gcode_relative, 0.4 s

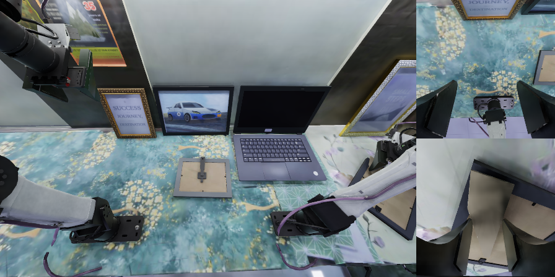R 171 -686 36, 13 -8 -99, -49 -87 1, 43. L 275 347 314, 48 -2 -88, -2 -100 2, 87. Camera -72 11 555, 63 -3 -78, -3 -100 1

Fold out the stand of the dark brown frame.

T1 G91 G1 X-11.4 Y9.5 Z29.8 A-8.2 B-10.2 C0.9 S0.0
